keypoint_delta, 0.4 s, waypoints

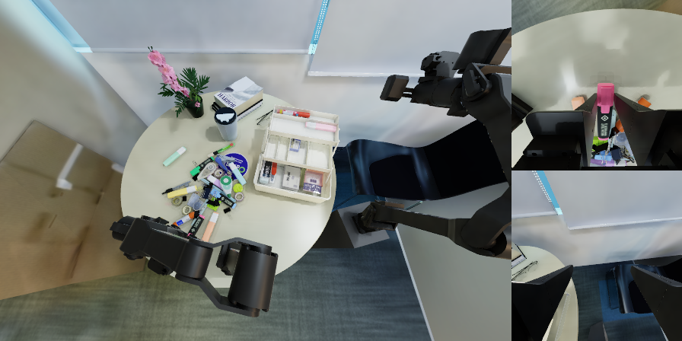R 450 366 434, 9 64 76, 99 3 -14, 86. L -226 612 24, 0 100 0, -90 0 43, 21. Camera 652, 1 91 42, 100 -1 0

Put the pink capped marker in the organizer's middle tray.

R500501500502499501501499499 L501487500507499496491499503
